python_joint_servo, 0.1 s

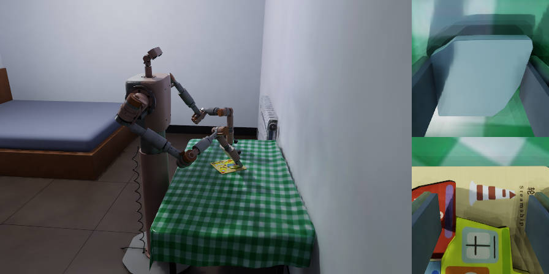R joints 144 -96 -144 -69 24 76 26, 540 29 26, 51 25 -82, 48 -88 3, 44. L joints -122 -73 143 -98 -36 102 -55, 476 271 15, 2 -2 -100, -1 -100 2, 40. Camera 513 -1776 863, -10 93 -34, 99 10 0
right.servo_j([2.520, -1.669, -2.521, -1.205, 0.424, 1.320, 0.456])
right.gripper.move(0.044)
left.servo_j([-2.126, -1.267, 2.499, -1.716, -0.629, 1.776, -0.963])
left.gripper.move(0.040)

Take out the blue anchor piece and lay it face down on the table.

right.servo_j([2.516, -1.669, -2.523, -1.202, 0.423, 1.315, 0.456])
right.gripper.move(0.042)
left.gripper.move(0.036)
